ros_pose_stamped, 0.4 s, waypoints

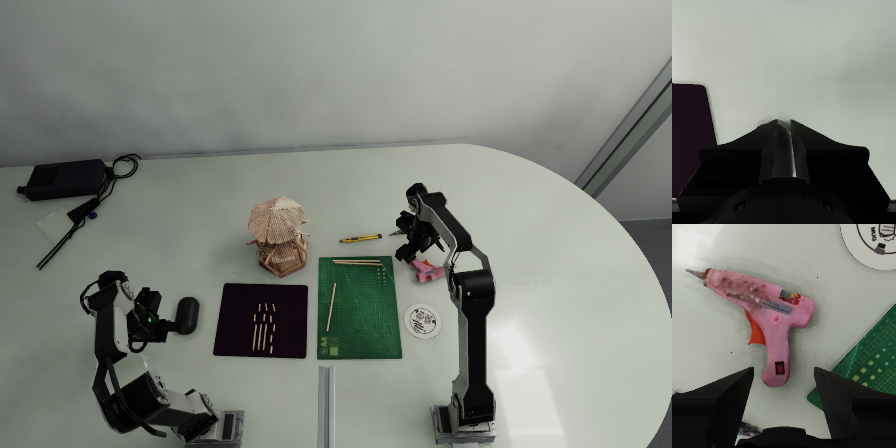R 426 -241 56, -2 0 -100, -61 79 1, 56. L 192 428 95, -1 0 -100, 2 100 0, 12. Camera -106 -19 1015, 56 0 -83, -2 -100 -2
right_pose: {position: {x: 0.4263, y: -0.2408, z: 0.0556}, orientation: {x: 0.321, y: -0.947, z: -0.004, w: 0.008}}
right_gripper: {position: 0.0562}
left_pose: {position: {x: 0.1921, y: 0.4279, z: 0.0953}, orientation: {x: -0.010, y: -1.000, z: -0.001, w: 0.003}}
left_gripper: {position: 0.0116}

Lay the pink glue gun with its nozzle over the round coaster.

right_pose: {position: {x: 0.4317, y: -0.2420, z: 0.0242}, orientation: {x: 0.322, y: -0.947, z: -0.002, w: 0.002}}
right_gripper: {position: 0.0564}
left_pose: {position: {x: 0.1920, y: 0.4277, z: 0.0952}, orientation: {x: -0.010, y: -1.000, z: -0.001, w: 0.003}}
left_gripper: {position: 0.0120}
